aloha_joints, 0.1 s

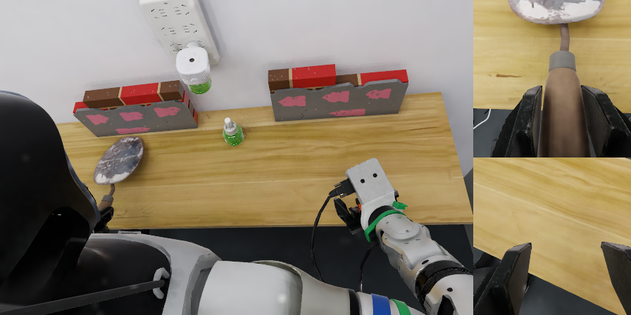R joints 15 -80 28 -9 61 -5 8, 219 -248 91, 64 35 -68, 47 -88 -1, 55. L joints -5 84 -61 -26 -79 -13 37, 172 248 67, 62 8 -78, 11 -99 -1, 31. Camera -17 -189 717, 43 22 -88, 11 -97 -20
[-0.084, 1.460, -1.059, -0.459, -1.381, -0.234, 0.642, 0.39, 0.257, -1.395, 0.481, -0.153, 1.064, -0.082, 0.146, 0.69]

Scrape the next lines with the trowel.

[0.116, 1.575, -1.113, -0.651, -1.216, -0.392, 0.733, 0.00, 0.257, -1.395, 0.481, -0.153, 1.064, -0.082, 0.146, 0.70]
